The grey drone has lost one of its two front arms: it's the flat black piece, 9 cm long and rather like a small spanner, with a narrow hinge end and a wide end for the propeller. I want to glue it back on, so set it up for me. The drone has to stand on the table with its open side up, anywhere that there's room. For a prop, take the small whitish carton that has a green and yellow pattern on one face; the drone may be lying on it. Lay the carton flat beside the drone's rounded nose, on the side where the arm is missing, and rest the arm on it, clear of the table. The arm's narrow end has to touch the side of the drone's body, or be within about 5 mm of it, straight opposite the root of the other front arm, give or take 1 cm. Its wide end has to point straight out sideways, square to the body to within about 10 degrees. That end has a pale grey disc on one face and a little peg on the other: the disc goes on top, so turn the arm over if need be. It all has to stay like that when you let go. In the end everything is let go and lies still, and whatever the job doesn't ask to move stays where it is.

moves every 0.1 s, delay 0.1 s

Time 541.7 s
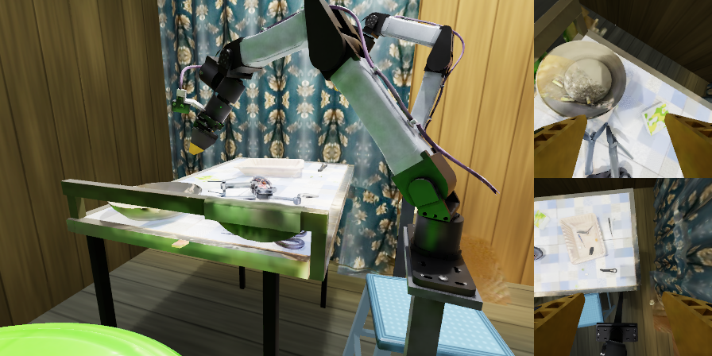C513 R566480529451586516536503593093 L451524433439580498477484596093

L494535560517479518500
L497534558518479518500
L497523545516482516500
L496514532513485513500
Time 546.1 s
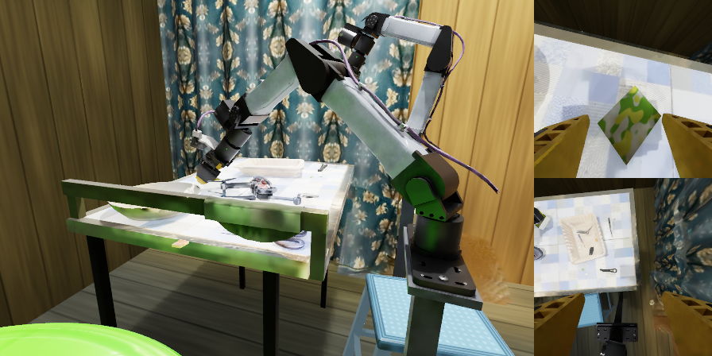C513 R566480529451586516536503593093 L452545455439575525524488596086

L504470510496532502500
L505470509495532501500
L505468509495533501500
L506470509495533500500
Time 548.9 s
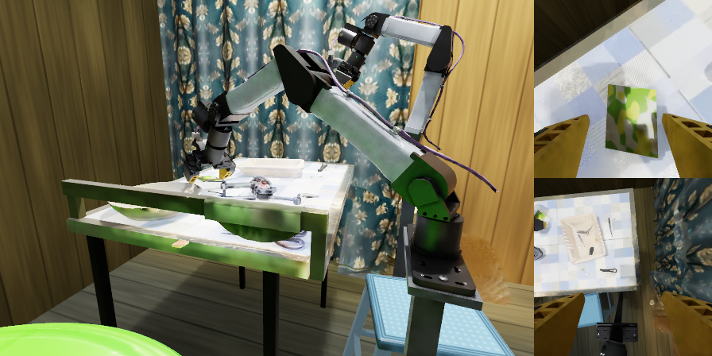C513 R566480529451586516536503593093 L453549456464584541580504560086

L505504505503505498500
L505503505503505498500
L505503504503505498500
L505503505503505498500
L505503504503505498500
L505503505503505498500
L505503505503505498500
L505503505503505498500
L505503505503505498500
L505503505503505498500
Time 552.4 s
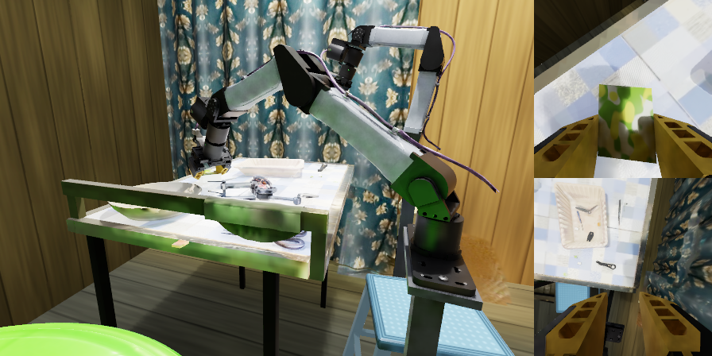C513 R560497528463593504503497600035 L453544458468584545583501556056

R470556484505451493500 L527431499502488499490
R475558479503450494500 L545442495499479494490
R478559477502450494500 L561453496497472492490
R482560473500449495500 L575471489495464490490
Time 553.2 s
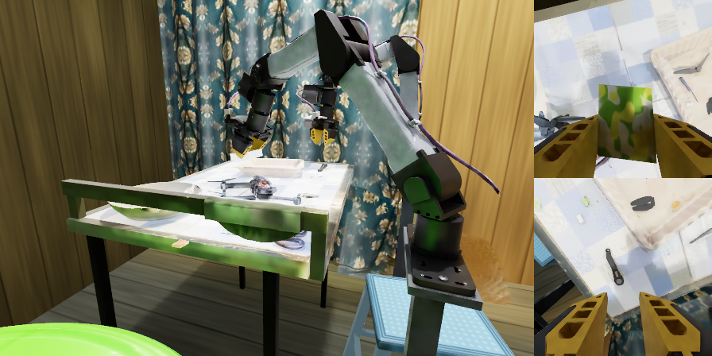C513 R551535517488598484421501561035 L490531456468592520549498587056

R501534477495468499500 L558477447496452511490
R501519483495479500500 L549478445498455515490
R502511487495488500500 L542482445500458518490
R503507488495493499500 L529496450501465518490
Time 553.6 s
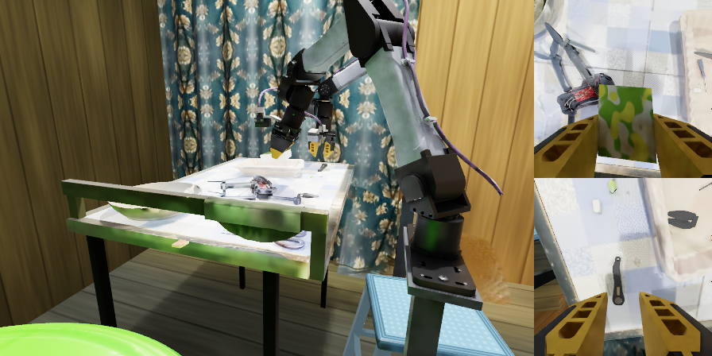C513 R549542514492598482408500540035 L510529446458591502513504599056

R504507488495495498500 L520507455501470518490
R506506488495496497500 L507515467501479515490
R506506488495496497500 L499518479502485513490
R507506487495497496500 L494509490504491512490
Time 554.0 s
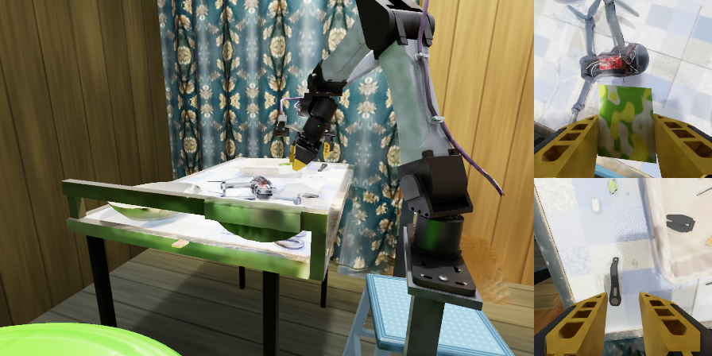C513 R549542514491598482408498538035 L517538435452587489492508599056

R507506487495497496500 L494504495504494511490
R507506488495497496500 L495499496503496509490
R507506488495498496500 L496497494501497508490
R507506489494498496500 L497495493500497508490
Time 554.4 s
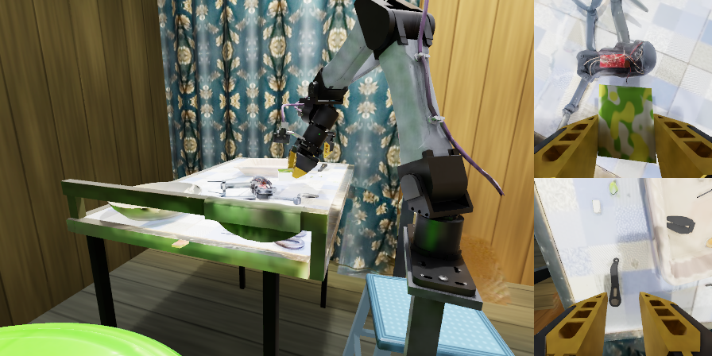C513 R549542514491598482407498538035 L516540436450586491489503599056

R507506489495498496500 L497495491499497507490
R507506489495498496500 L497495490498498507490
R507506489495498496500 L498495490498498507490
R507506489495498496500 L498495490498498507490
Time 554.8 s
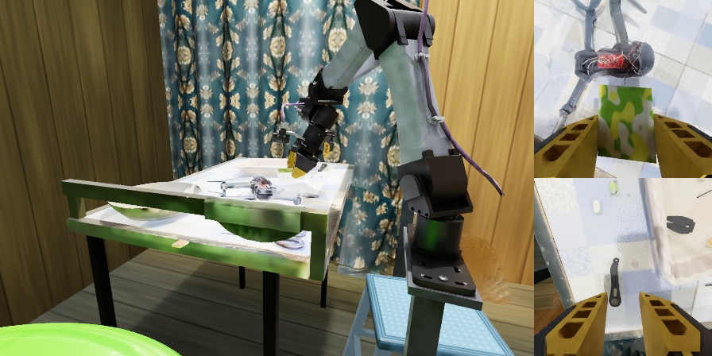C513 R549542514491598482407499538035 L516540436450586492488502599056

R507506489495498496500 L498496490498498507490
R507506489495498496500 L498496490498498507490
R507505491496498497500 L498495490498498507490
R507503494497499497500 L498495490497498507490
R506501496498499498500 L498495490497498507490
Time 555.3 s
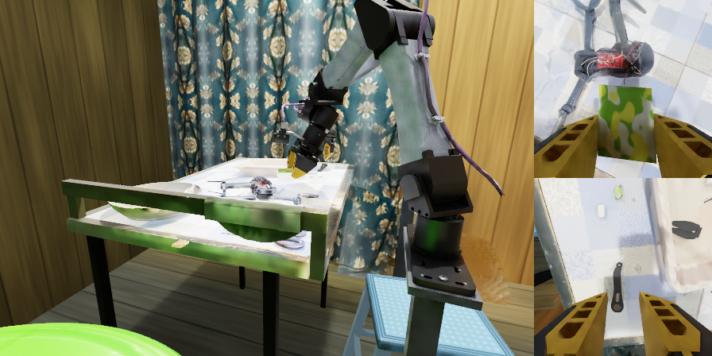C513 R549543512492597479407501537035 L516540436450586492488502599056

R505500497 L498495490498498507490
R505500497 L498495490498498507490
R505500497 L498495490498498507490
R505500497 L498495490497498507490
R505500497 L498495490497498507490
R505500497 L498495490498498507490
R505500498 L498495490498498507490
R504500498 L498495490498498507490
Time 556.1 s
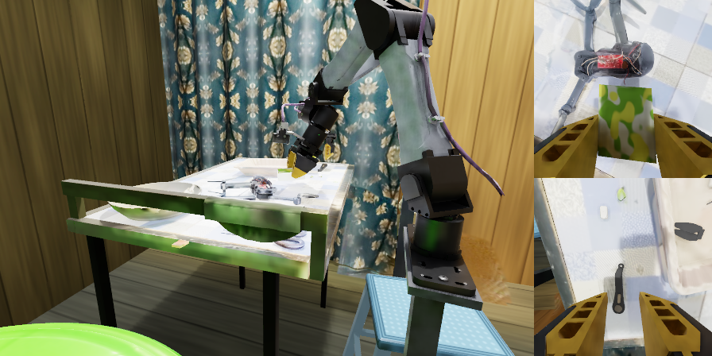C513 R550543511493597478407502536035 L516540436449586492488502599056

R503500499 L498495490497498507490
R502500499 L498495490497498507490
L498495490497498507490
L498495490498498507490
L498495490498498507490
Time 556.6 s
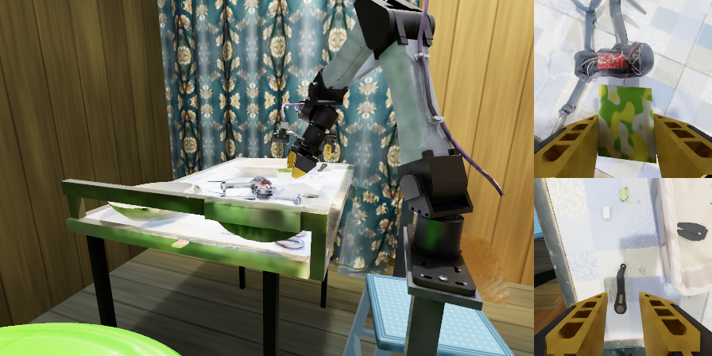C513 R550543511494597478407502536035 L515540436449585492488502599056

L498495491498498506490
L497494492499498505490
L497494493499499505490
L498494493499499505490
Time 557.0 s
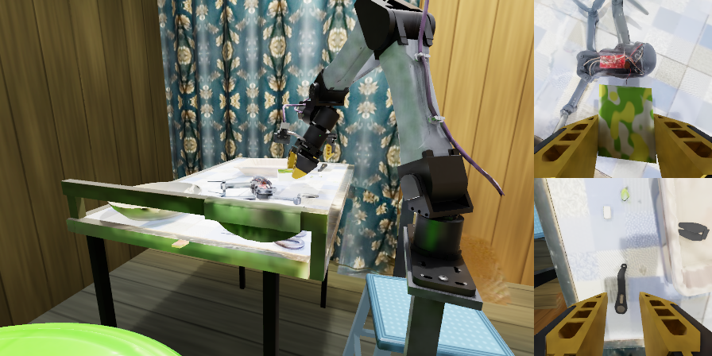C513 R550543511494597477407503536035 L516540436448585491487503599056

L498494493499499505490
L498494493499499505490
R500504499 L497499493499499506490
R500509498499501500500 L497504493498499506490
R500516498 L496512494498498506490
R496520499 L495517496498498507490
R492518501500501503500 L495518496498498506490
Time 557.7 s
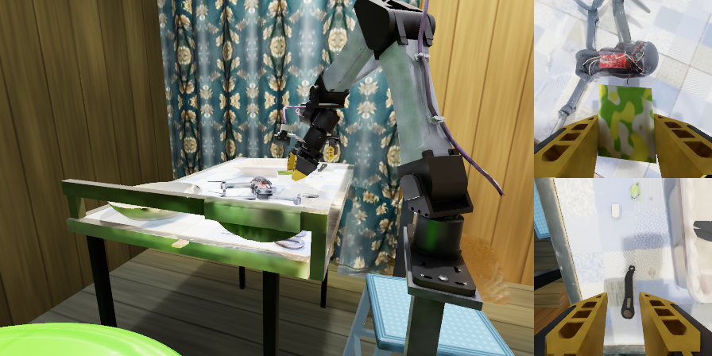C513 R554547509498597475407507535035 L515543436447584491487502599056

R489516503501501505500 L495518495498499506490
R487513504501501506500 L495514495498499506490
R488512504501501505500 L494512495498499506490
R488511504501501505500 L493511494498499505490
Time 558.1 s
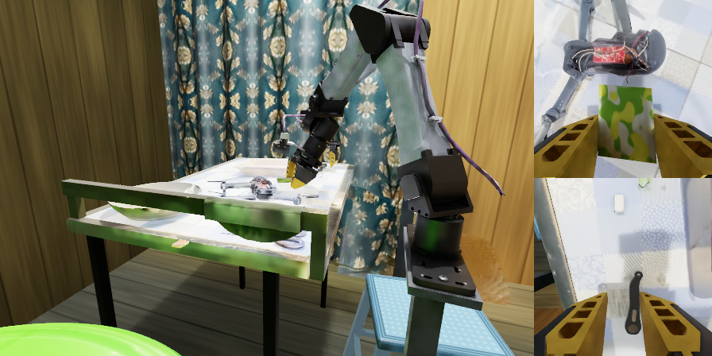C513 R553551509497597475407506535035 L515548436446584491487502599056

R491512504501501503500 L492510493498499505490
R494511503 L493507492497499505490
R495509503 L492505493497499504490
R496507503 L490504491496499504490
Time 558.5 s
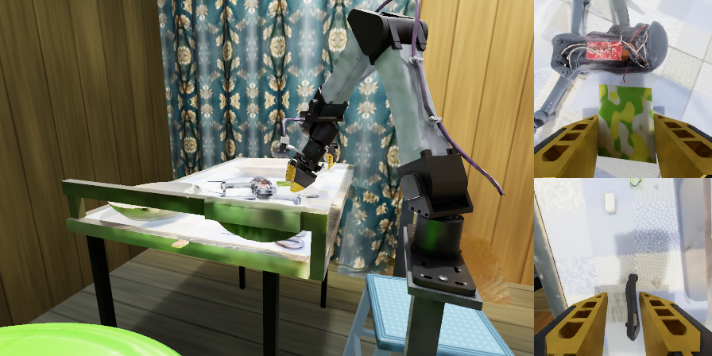C513 R552552509495597475407504535035 L514550437446584492487501599056

R496506503 L489503491496499504490
R494504503502501502500 L489502491496500504490
R493503504502501503500 L491502492496500504490
R494503504502501503500 L493501492496500504490
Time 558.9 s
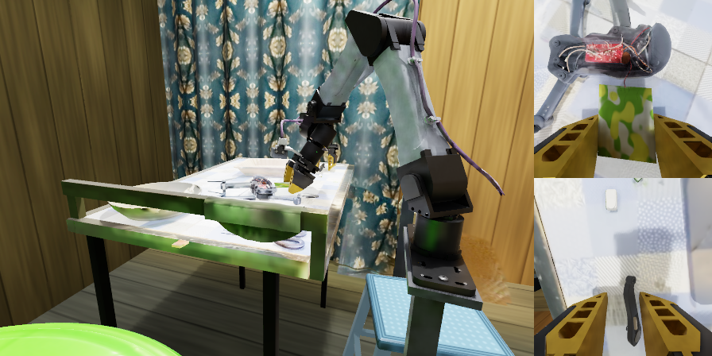C513 R552553509496597475407505535035 L513551437446584492486501599056

R494502504502501502500 L494501492496500504490
R494502504502501502500 L494501492496500504490
R494502504502501502500 L494501492496500504490
R494502504502501502500 L494501491496500504490
R494502504502501502500 L494501491496500504490
R494502504502501502500 L495502491496500504490
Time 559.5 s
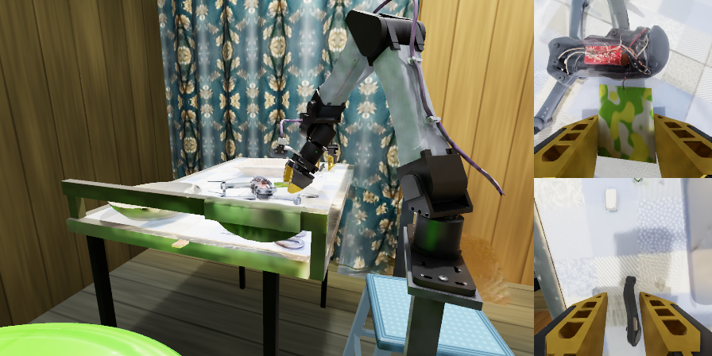C513 R552554509496597475407505535035 L513550437445583492487501599056

R494502504502501502500 L496502492496500503490
R494502504502501502500 L496502492496500503490
R494502504502501502500 L496502492497500503490
R494502504502501502500 L496502492497499503490
R494502504502501502500 L496501492497499503490
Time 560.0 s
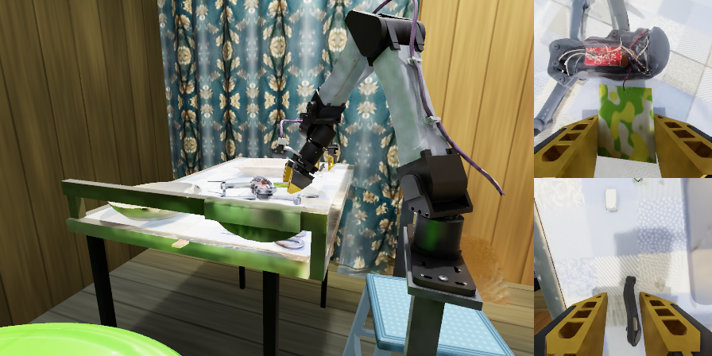C513 R552554509496597475407505535035 L512551436445583492487501599056

R494502504502501502500 L496501492497499503490
R494502504502501502500 L496501493497499503490
R494502504502501502500 L496501493497499503490
R494502504501501502500 L496501492497499502490
R494502504502501502500 L496501493497499502490
R494502504502501502500 L497501493497499502490
R494502504502501502500 L497501493497500502490
R494502504502501502500 L497501493497500502490
R494502504502501502500 L497501493497500503490
R494502504502501502500 L497501493497499502490
R494502504502501502500 L497501493497499502490
R494502504502501502500 L497501493497500502490
R494498504501501502493 L496500493497500503490
R494494504501501502493 L496500492497500503490
R495490507500500498500 L496500491497500503490
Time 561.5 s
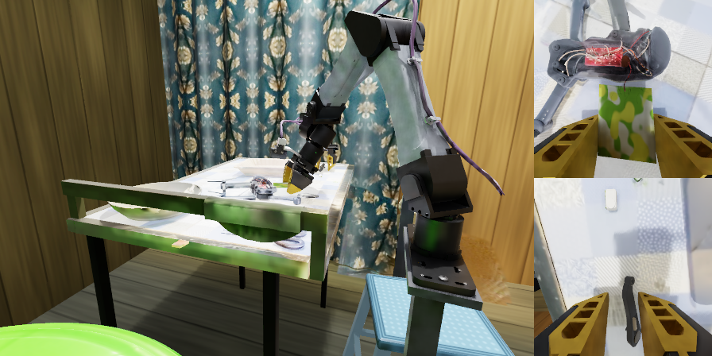C513 R552554509496597475407505535029 L512551436445583492487501599056

R495486509498500494500 L495500491497500503490
R495486514495499487500 L495500491497500503490
R498489515493497483500 L495499492497500503490
R505494513493498484500 L495499491497499503490
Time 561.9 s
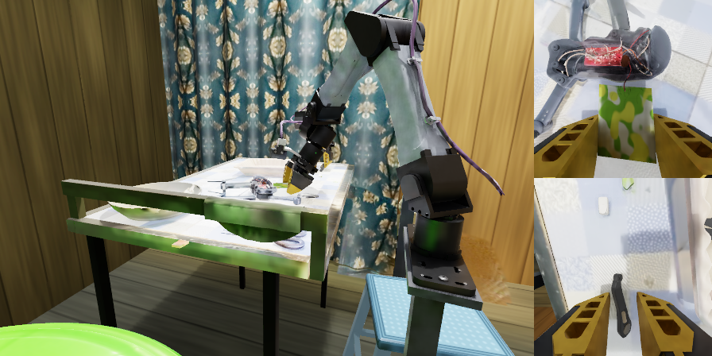C513 R548551511504596472407514533029 L512551436445583492488502599056

R511494510493498484500 L496499491497499503490
R512492509493498484500 L496500491498499503490
R509491510493497484500 L496500491498499503490
R509492510494498486500 L496500491497499503490
